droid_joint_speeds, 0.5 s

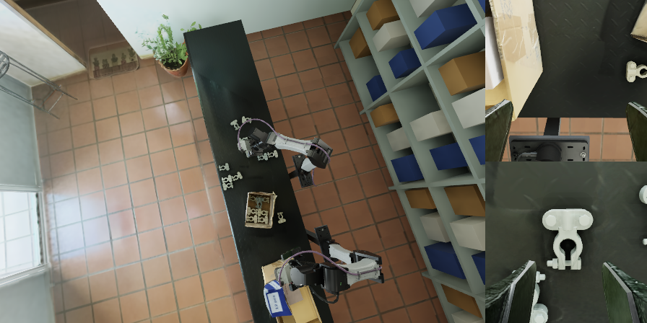R joints -41 90 55 -28 -21 -35, 283 -419 76, 55 -1 -83, -1 -100 0, 50. L joints -14 85 112 -86 -8 -11, 277 175 329, 52 1 -85, -1 -100 -1, 87. Camera 411 -145 1331, -4 -17 -98, -97 25 0

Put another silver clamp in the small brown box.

[0.00, 0.00, 0.00, 0.00, 0.00, 0.00, 0.41, 0.00, 0.00, 0.00, 0.00, 0.00, 0.00, 0.00]
